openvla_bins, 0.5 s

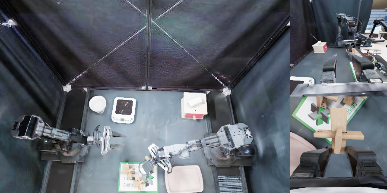R 58 360 1083, -24 46 85, -61 -75 24, 28. L -116 241 1030, 100 -1 -7, -3 88 -47, 41. Camera 1257, 1 -43 -90

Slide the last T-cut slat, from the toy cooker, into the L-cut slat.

134 163 145 92 103 187 0 128 128 128 128 128 128 162
